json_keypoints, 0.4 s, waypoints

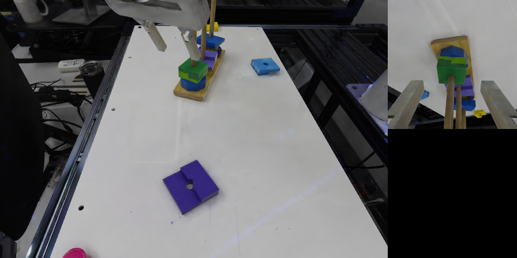R 579 -30 151, -28 -37 -88, 85 -53 -5, 76. Camera 562 445 395, -4 -68 -73, -100 3 2
{"arm": {"points": [612.9, 15.3, 257.0, 538.2, -4.5, 153.5, 619.4, -54.8, 148.7]}}

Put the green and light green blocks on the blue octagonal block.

{"arm": {"points": [608.7, 16.2, 259.2, 533.7, -2.8, 155.5, 615.8, -53.9, 150.6]}}
